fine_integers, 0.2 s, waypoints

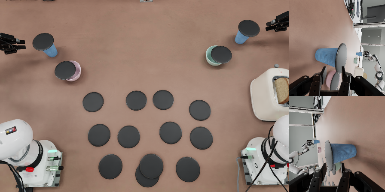R 652 -646 127, -3 91 -41, 0 -41 -91, 39. L 559 667 130, 25 -88 -41, 14 -39 91, 40. Camera -90 17 1032, 36 1 -93, -1 -100 -2
65164,-64632,12701,-19941,-164,285,3930,55885,66739,13042,19775,2971,1591,3993

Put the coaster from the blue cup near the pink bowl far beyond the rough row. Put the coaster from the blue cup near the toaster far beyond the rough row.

65797,-64057,12736,-19525,-127,153,3991,56402,66206,12846,19460,2743,1862,3977
